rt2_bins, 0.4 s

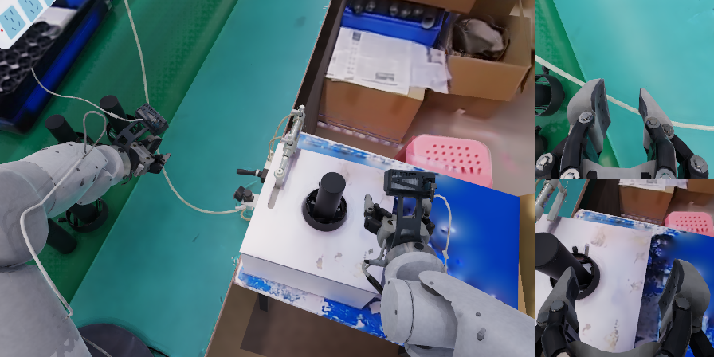R 472 -70 307, 88 17 -45, 19 -98 1, 85. L 521 449 170, 73 -18 -66, -40 -90 -20, 30. Camera 116 56 911, 48 15 -87, 30 -95 0

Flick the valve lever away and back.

0 133 118 131 129 126 126 82 135 85 123 132 137 72 195
